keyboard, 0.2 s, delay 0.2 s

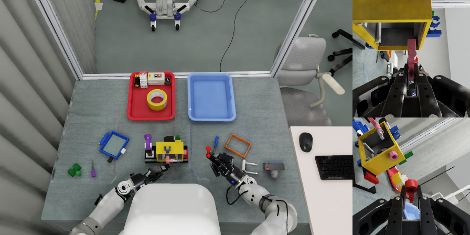R 160 1159 461, -75 -11 66, 39 -87 30, 21. L -38 1167 409, 86 -1 51, -1 -100 -1, 10. Camera 1292, 0 87 49, 100 0 0

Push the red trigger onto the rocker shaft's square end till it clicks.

R> a23 f3 w6 i7 q3 l8 x21 L> x10
